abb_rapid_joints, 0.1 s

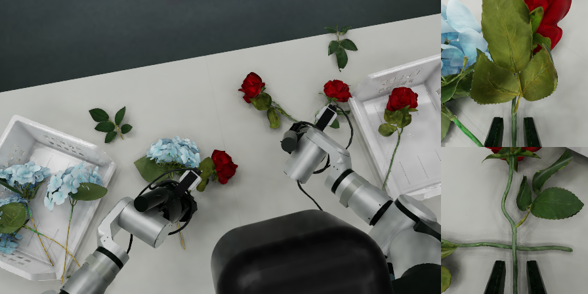R joints -41 -29 33 -65 -3 60 1, 434 -287 31, 41 -31 -86, -73 -67 -11, 21. L joints -37 37 -48 -83 44 40 103, 345 92 37, 29 -41 -87, -82 -57 0, 20. Camera 138 42 1158, 28 -7 -96, -24 -97 0
T_ROB_R: MoveAbsJ [-40.7,-28.8,32.7,-65.0,-3.2,60.0,1.0], vmax, fine, tool0;
T_ROB_R: g_MoveTo 20.8;
T_ROB_L: MoveAbsJ [-37.5,36.6,-47.9,-83.1,43.7,40.0,102.6], vmax, fine, tool0;
T_ROB_L: g_MoveTo 19.6;

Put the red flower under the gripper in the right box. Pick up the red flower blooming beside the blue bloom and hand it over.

T_ROB_R: MoveAbsJ [-42.3,-27.6,32.9,-59.5,-3.1,56.6,0.8], vmax, fine, tool0;
T_ROB_R: g_MoveTo 0.0;
T_ROB_L: MoveAbsJ [-38.4,34.4,-48.5,-79.3,43.4,38.8,103.5], vmax, fine, tool0;
T_ROB_L: g_MoveTo 0.0;
